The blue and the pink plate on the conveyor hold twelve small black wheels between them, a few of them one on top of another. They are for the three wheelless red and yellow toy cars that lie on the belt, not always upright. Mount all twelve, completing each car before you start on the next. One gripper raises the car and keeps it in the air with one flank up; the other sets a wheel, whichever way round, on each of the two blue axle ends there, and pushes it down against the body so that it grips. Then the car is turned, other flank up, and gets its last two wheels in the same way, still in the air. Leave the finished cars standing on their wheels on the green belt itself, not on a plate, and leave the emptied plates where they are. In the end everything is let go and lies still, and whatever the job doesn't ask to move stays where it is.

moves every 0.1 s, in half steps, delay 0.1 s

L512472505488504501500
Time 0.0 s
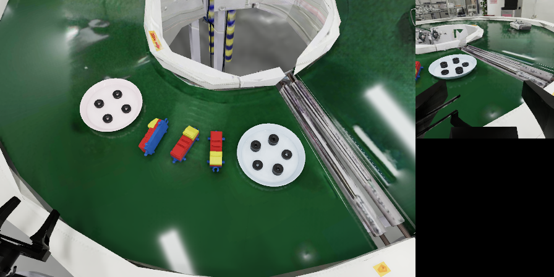C565 R544661250530518594405496531086 L407661291527522594404501528086

L522442513474508503500
L543404534464512506493
L560384552461514509493
L578396574459514509491
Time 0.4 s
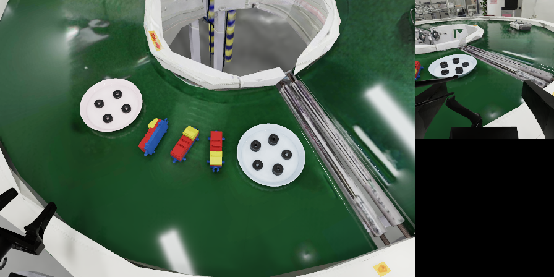C565 R544661250530518594405496531086 L411651294530536589405501531082

L590412585457512510495
L600440593458510512493
L607458593460510511495
L616486588462510513494
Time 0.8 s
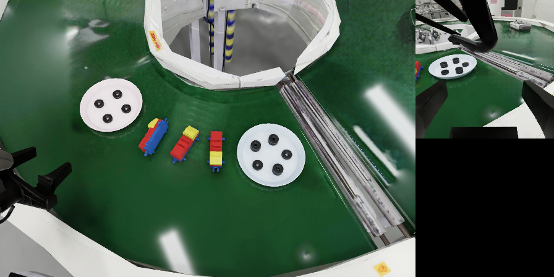C565 R544661250530518594405496531086 L426638310532558575408502538072

L620500583462510513500
L622518572466508512494
L621530564468506513495
L619546548470506512494
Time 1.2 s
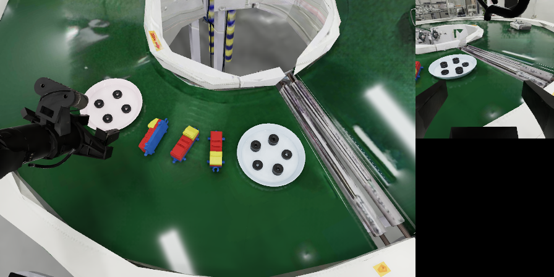C565 R544661250530518594405496531086 L447642327530575559410502543065

L615552539471506514500
L606560525473504516495
L601562514475504515500
L589562500479504514495
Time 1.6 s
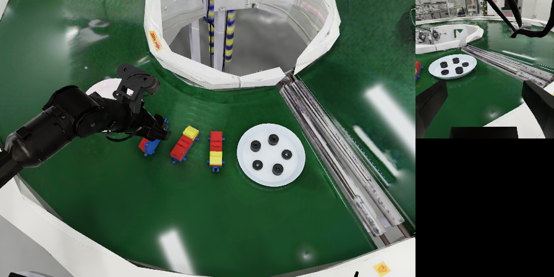C565 R544661250530518594405496531086 L469659338523587543411501547059

L579560493481502514500
L553534489489502505500
L530508490498500499500
L505468486
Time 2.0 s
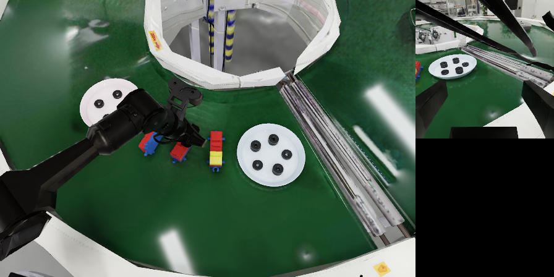C565 R544661250530518594405496531086 L483680340517593533413498549055

L492436486502496493500
L486428481502496493500
L486426481503498495500
L486426481503498495500
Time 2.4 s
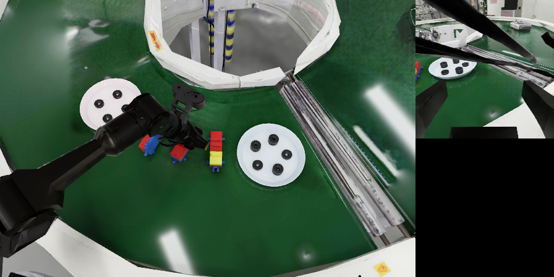C565 R544661250530518594405496531086 L484683340517593532413499549055

L489424482503498495500
L487424483503498495500
L489424482503498495500
L487424483503498495500
L487424483503498495500
L487424483503498495500
L487424483503498495500
L489424482503498495500
L489430484503498495500
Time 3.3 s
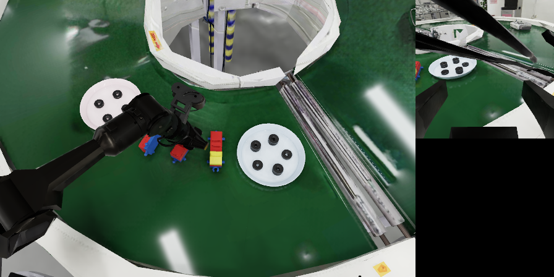C565 R544661250530518594405496531086 L483682340517593532413499549055

L493446489503498495500
L495456491
L497458490
L496458493
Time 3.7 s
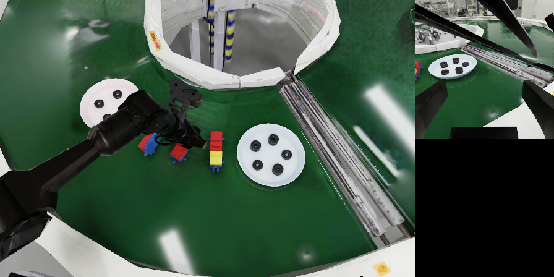C565 R544661250530518594405496531086 L483679339517593532413499549055

L496458493
L495458491
L496458493
L496458493
L496458493
L496458493
L496458493
L498466492
L498480494
L501492496
